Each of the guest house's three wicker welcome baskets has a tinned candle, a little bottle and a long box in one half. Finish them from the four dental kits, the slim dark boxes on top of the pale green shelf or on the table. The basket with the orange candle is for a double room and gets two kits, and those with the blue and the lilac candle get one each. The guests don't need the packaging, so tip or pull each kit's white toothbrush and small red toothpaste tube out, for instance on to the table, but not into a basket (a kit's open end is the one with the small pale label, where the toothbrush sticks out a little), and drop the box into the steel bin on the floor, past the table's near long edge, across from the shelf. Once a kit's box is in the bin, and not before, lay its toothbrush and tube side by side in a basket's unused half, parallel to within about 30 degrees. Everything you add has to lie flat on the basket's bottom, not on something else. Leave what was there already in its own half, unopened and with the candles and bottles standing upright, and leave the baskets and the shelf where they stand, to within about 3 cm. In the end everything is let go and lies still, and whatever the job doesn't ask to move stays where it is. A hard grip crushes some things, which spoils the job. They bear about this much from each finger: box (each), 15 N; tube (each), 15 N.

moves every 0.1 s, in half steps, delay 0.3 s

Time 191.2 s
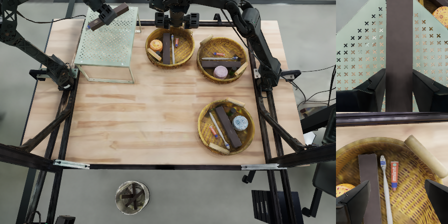C571 R512686418504594533600498494063 L439666415528593524564500423027

R500492500 L500496500
R500490500 L500496500
R500492500
hold
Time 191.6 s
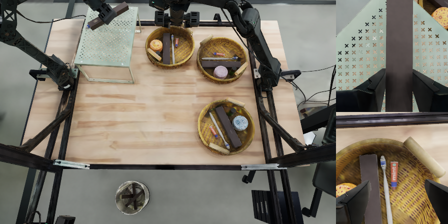C571 R512684418504594533600497494063 L439665415528593524564500423027

hold
hold
hold
hold
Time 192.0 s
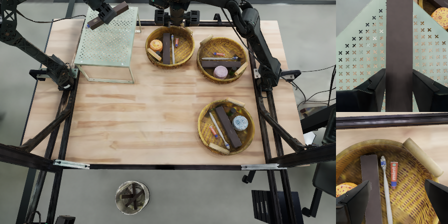C571 R512683418505594533600497494063 L439664415528593523564500423027

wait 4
R512494508500504500500
R547482523500512500500
R591470539501520498500
R623464545500528500500
R631466536502530501500
R615476524502526501500
R578486512500516500500
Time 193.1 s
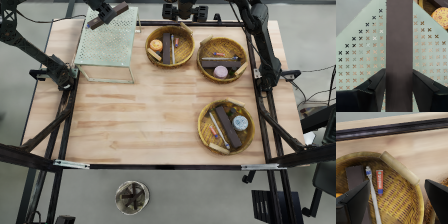C571 R527678424509594533598497482063 L439664415528593523564500423027

R533494504500506500500
R507498500
hold
hold
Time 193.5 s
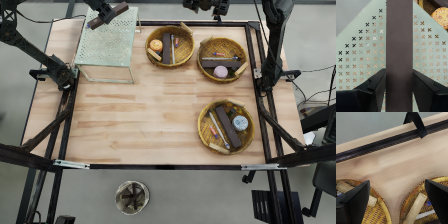C571 R544674428513594532595498469063 L439664415528593523564500423027

hold
L514498497500508500500
L550498485501526498500
L602498463498552496500
L647502433498576496500
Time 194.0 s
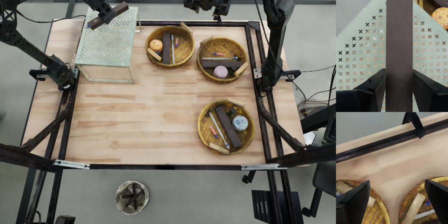C571 R544674427513594532595498469063 L440664414528593523563500422027

L677508397497594493500
L690516355496608491500
L685524317496614488500
L665536285497614486500
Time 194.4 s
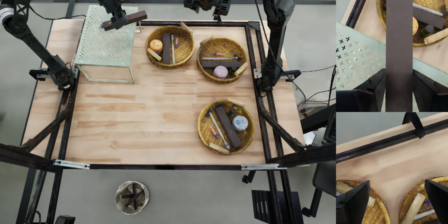C571 R544674427513594532595498469063 L466665402538592506520498402027

L631544268495610485500
L595546269492600486500
L560544291492584486500
L532536335495562490500
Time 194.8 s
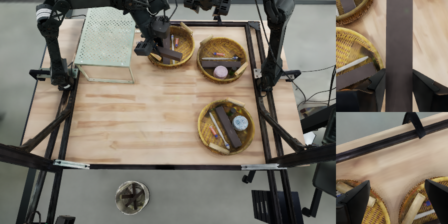C571 R544674427513594532595498469063 L500673361537588471444496417027

L514522400497538493500
L506508461498516496500
L500502496
hold
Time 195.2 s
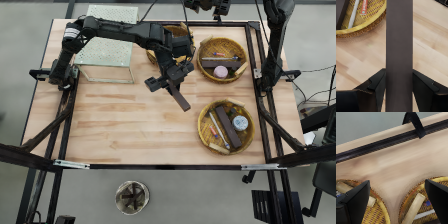C571 R544674427513594532595498469063 L508680327525585453413498452027

hold
hold
hold
L500512500
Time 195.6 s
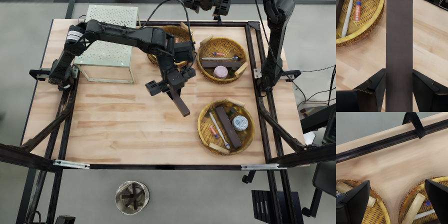C571 R544674427513594532595498469063 L508681327525584452412498452027

L501522498
L500532500
L500522500
L500522500
L500526500
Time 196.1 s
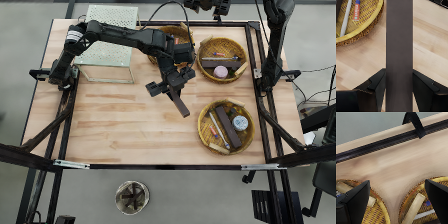C571 R544674427513594532595498469063 L508684327525584452412499453027

L500532500
L500532500
L500532500
L500532500
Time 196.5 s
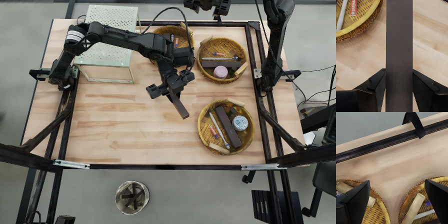C571 R544674427513594532595498469063 L508689327525584452412499453027

L500526500
L498524503496500500500
L497526505490500496500
L496530507489500495500
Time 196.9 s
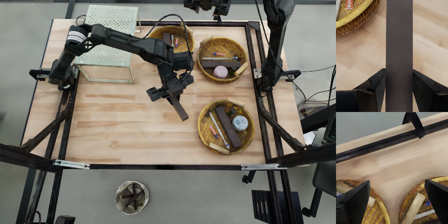C571 R544674427513594532595498469063 L508694327525584452412499453027

L497522505493500496500
L495506511485500490500
L491494518472500484500
L488488523466500483500
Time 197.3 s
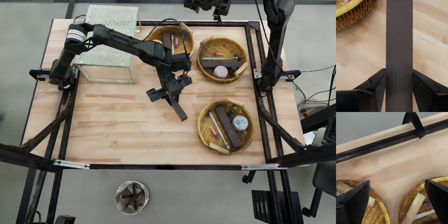C571 R544674427513594532595498469063 L507700328527580447412498452027

L489482521469500485500
L491488513480500490500
L492486512480500490500
L491482513475500487500
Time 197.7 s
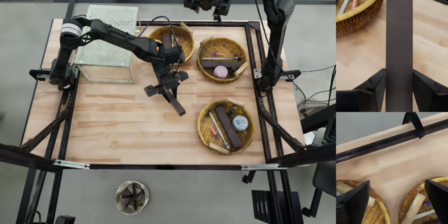C571 R544674427513594532595498469063 L506697332535565432412498452027

L496482507480500490500
L500488496489500495500
L508492484498500499500
L511492479502500501500
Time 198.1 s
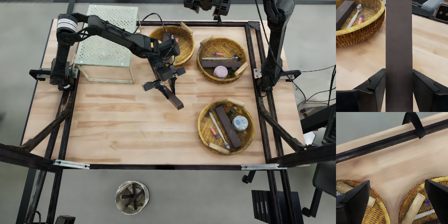C571 R544674427513594532595498469063 L505693334541551424412499452028

L509494487
L510496485503498502500
L512496481505498503500
L508498484
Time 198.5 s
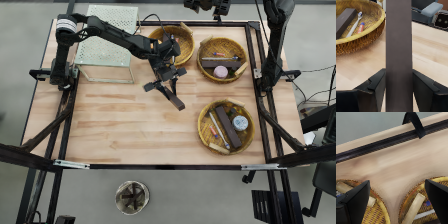C571 R544674427513594532595498469063 L506692330540551424412499453027

L508496484505500503500
L511498479507500504500
L511496483
L510500485503500502500
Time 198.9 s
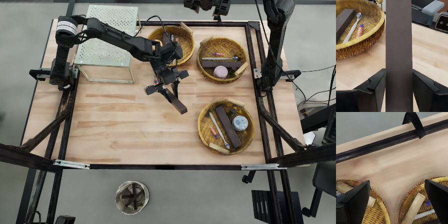C571 R544674427513594532595498469063 L508691328540554426412499452027

L510500480504500505500
L509500482504500505500
L507502481505500503500
L508506477508500503500
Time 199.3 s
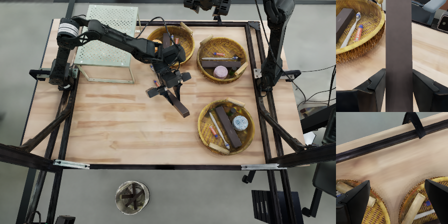C571 R544674427513594532595498469063 L510690324538558428412499452027

L510506473508500505500
L510506473508500505500
L509506475508498505500
L507508474508498505500
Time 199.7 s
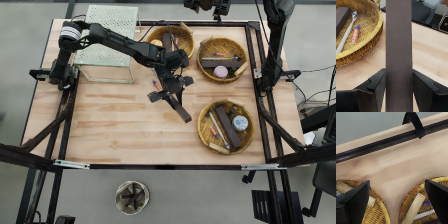C571 R544674427513594532595498469063 L512691319536562430412499453027

L509508475507500504500
L509508475507500504500
L509508475508500505500
L508508472508500505500
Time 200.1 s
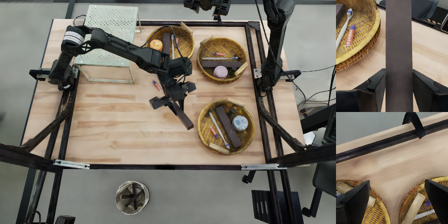C571 R544674427513594532595498469063 L513692313534567434412499453027

L507510474507500504500
L507510474507498504500
L505508482505498503500
L506504483505500503500
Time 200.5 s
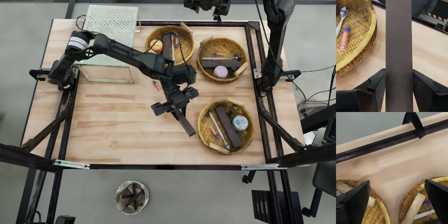C571 R544674427513594532595498469063 L515693308532571438412499453027

L507508478505500503500
L509510475507500504500
L506506480
L503500481505500503500
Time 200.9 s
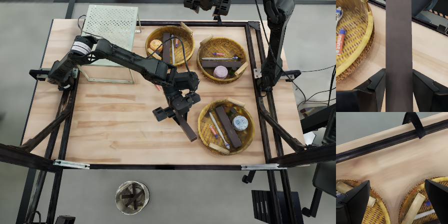C571 R544674427513594532595498469063 L516694304531574440412499453027

L502496478508498503500
L502496478508498503500
L499488487
L494480498
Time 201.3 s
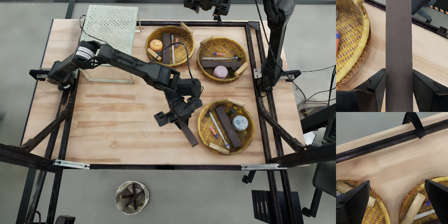C571 R544674427513594532595498469063 L517695300529577444412499453027

L492474502503500502500
L490472501
L492470502
L493474500502500501500
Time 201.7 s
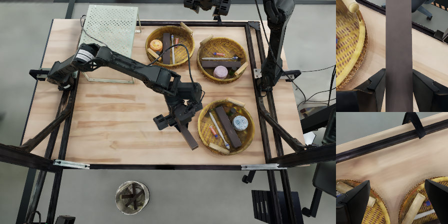C571 R544674427513594532595498469063 L516691298529579446412499452027

L493472503
L491472504502500501500
L491472504
L491470504503500502500
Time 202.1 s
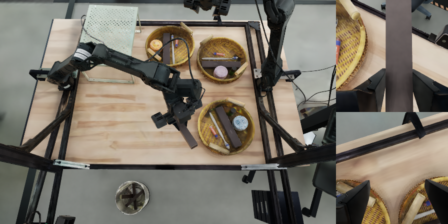C571 R544674427513594532595498469063 L514686298528580447412499452027

L492470505
L491472504
L491476504
L493482503
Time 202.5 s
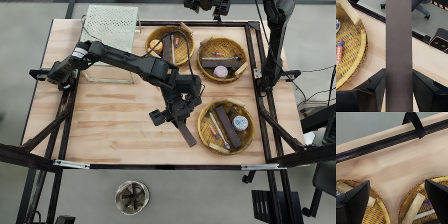C571 R544674427513594532595498469063 L512679299527581448412498452027

L499492502
hold
hold
hold
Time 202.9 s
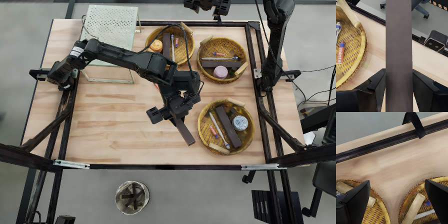C571 R544674427513594532595498469063 L511676299527581448412499452027

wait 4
L499500497502500501500
L499498497501498503500
L495498492497494505500
L494498487496492507500
L493500481494490510500
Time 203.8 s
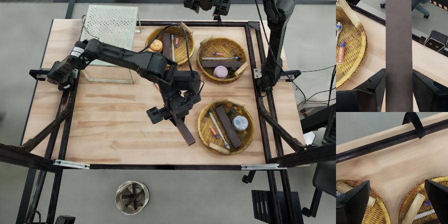C571 R544674427513594532595498469063 L511676299527582449412499452027

L490496475491490511500
L487498473490488512500
L484496469490486515500
L482494465488484519500
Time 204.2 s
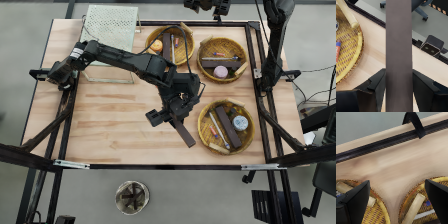C571 R544674427513594532595498469063 L510675296525581447416491447027

L481492459487482520500
L478494460488480523500
L476494456487480525500
L472494454486478526500
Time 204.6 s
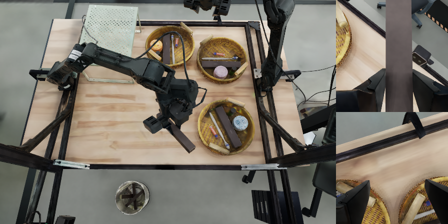C571 R544674427513594532595498469063 L506674289522579443424478439027

L471494453487478527500
L469494452486476529500
L467490448485476531500
L464494449486476534500
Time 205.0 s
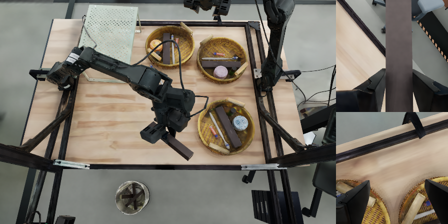C571 R544674427513594532595498469063 L501673280518578440440460431027

L461490449487476535500
L460490448488474537500
L460490448488474537500
L457490449489474540500
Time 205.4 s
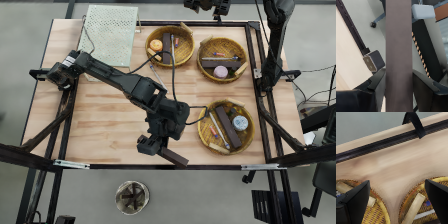C571 R544674427513594532595498469063 L494671269511575435467441426027

L454490449489476540500
L454490449491476540500
L453490451493476541500
L452488453494476543500
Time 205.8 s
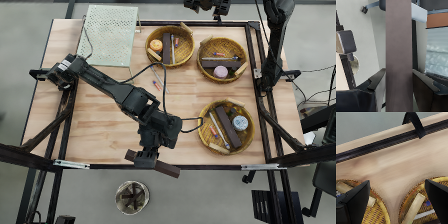C571 R544674427513594532595498469063 L486670260505573432494432427027

L451490454494476543500
L450490456495476542500
L447492457498478541500
L448490459499480542500
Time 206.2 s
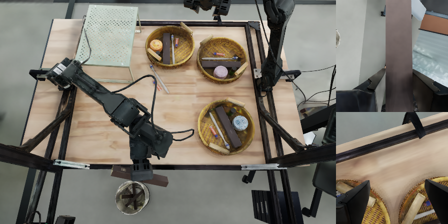C571 R544674427513594532595498469063 L477668250497570429526432432027

L449490461499480542500
L450490463500480540500
L452492464503480540500
L451490469501482539500
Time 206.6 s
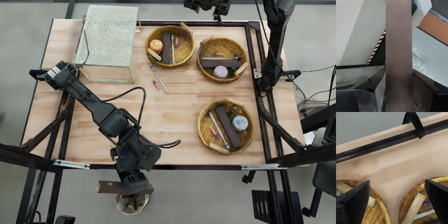C571 R544674427513594532595498469063 L467666242489567427554442439027

L453490470502484537500
L453494473503486535500
L458492476505486534500
L460494477506486532500
